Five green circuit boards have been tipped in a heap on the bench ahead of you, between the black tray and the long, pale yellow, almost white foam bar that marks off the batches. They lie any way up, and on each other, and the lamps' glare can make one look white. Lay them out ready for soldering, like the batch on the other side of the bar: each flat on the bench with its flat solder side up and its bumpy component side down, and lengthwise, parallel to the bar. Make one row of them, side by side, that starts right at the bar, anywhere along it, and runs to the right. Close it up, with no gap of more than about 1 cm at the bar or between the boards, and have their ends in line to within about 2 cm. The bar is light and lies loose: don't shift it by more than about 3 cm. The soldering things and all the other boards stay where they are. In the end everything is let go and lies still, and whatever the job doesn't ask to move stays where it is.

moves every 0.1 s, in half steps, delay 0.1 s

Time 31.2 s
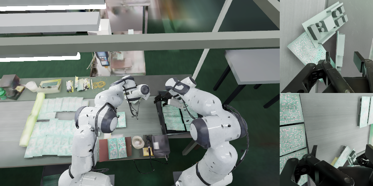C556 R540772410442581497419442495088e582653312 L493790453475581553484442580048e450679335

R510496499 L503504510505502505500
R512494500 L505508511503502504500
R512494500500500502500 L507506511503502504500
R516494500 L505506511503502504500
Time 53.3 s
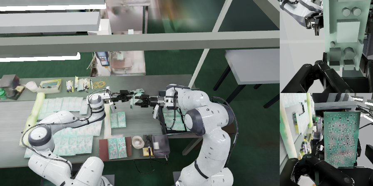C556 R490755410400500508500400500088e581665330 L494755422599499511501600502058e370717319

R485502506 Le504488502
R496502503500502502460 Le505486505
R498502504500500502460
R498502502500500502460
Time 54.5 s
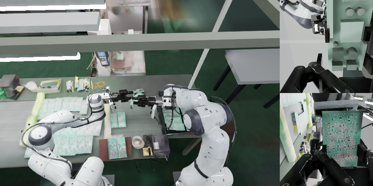C556 R488756411400499508501400501057e580665331 L494754422599498511502600502080e370716319

R525504497501500494490 L475502503
R523520491501498478490 L452502500499500504500
R514532486500496466490 L438502498499502508500
R496536485499496460490 L434498495497504520500e499430476
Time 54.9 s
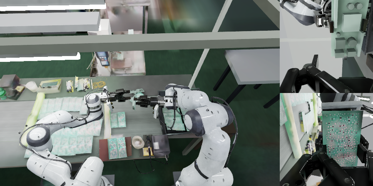C556 R492760409401513507487401500057e580663328 L485755422599500512499600502088e369711317

R494536485499496462490 L440496496496504530500
R496540487499496462490 L454494494495504538500
R495538489499496462490 L459494491495504538500
R491536489501496460490 L469500490496504530500
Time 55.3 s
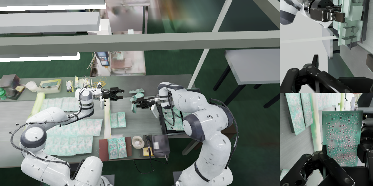C556 R491768407409540505459409499057e575660322 L474753422596525509475597500088e371696312

R491538489501496460490 L475498493497502520500
R493538489499498462490 L490502497499502508500
R495538491499498462490 L496504498
R495538491499496460490
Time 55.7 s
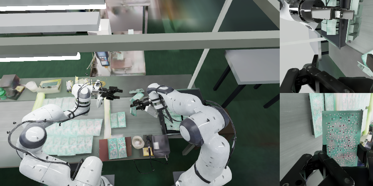C556 R490777404424565503435424497057e570659319 L471753421594533507467594499088e374688310

R493538491499496460490
R495540491501498460490
R497540492501498460490
R495538491499496460490
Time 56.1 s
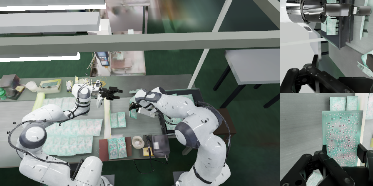C556 R488784402442582501418443495057e565660318 L471753421594533507467594499088e374688310

R495538493499496460490
R497538496501498460490
R497538494501498460490
R495538491501498460490
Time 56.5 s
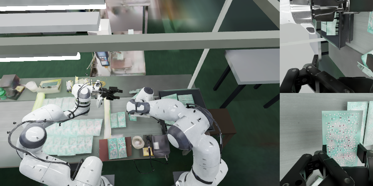C556 R487793399471596500405471492057e555664318 L471753421594533507467594499088e374688310

R497540496499498460490
R496540498500498468490
R496534499501498478490
R502526500502500486490
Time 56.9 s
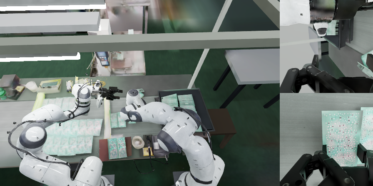C556 R486800398492600500401492490057e546669317 L471753421594533507467594499088e374688310

R504520501500500488490
R498512500499500490490
R498512502
R500512502
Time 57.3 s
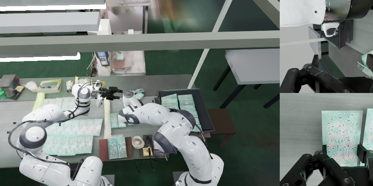C556 R486805397500600500401500490057e542672318 L471753421594533507467594499088e374688310

R504516502
R502516502
R500514502
R498506500
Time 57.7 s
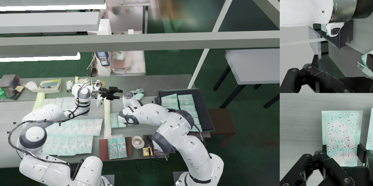C556 R486808397501600500401501490057e541673318 L471753421594533507467594499088e374688310

hold
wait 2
R496502499 L488500496499500506500
R496506499 L479500493499500510500
R492514499 L457500486498502518500
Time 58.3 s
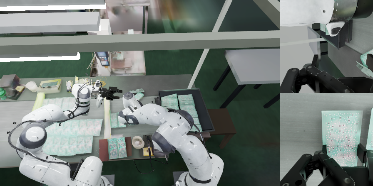C556 R486808397501600500401501490057e540674319 L469754421593536507464593499088e375685309

R490520499 L446500481497502524500
R490516501 L438502478497502526500
R494510501 L440500478497502526500
R498502502500500500514 L444502479497502524500
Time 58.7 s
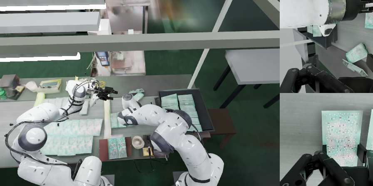C556 R484811397500600500401500490057e539676320 L457754417585552505448585498088e380676304

R500502500500500500506 L442502480497502526500
R500502500500500500506 L456500484497502520500
L469500488498502514500
R498500500499500508500 L489502494
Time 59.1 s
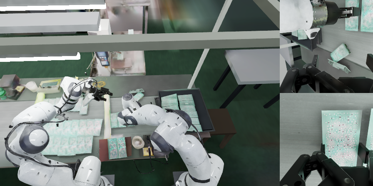C556 R484811397500600500401500490063e540676320 L448754414577563503437577497088e384670301

R498498500498500516500 L496502498
R500494500496500530500
R500490498497500538500
R492494497499500526500
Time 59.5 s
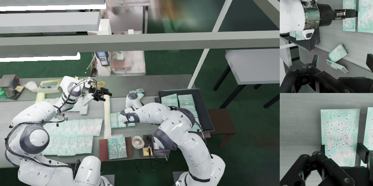C556 R483810398482598498402482490063e544674322 L447754414576564502436577497088e384669301

R485500494499500510500
R471502492
R480502495
hold
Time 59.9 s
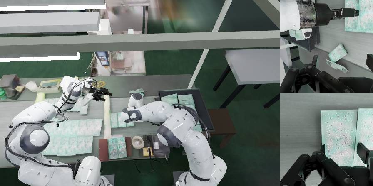C556 R480810397478597498403477490063e547673324 L447754414576564502436576497088e384669301

hold
R504486501
R506474501
R517452512501506496526
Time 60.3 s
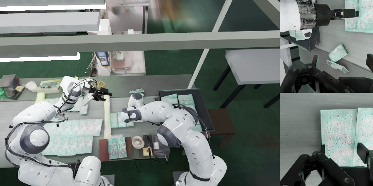C556 R480807397477597498403477490063e548672323 L447754414576564502436577497088e384669301

R523444523501514494526
R523458541501522490523
R518476551504526488513
R514494560504528486500
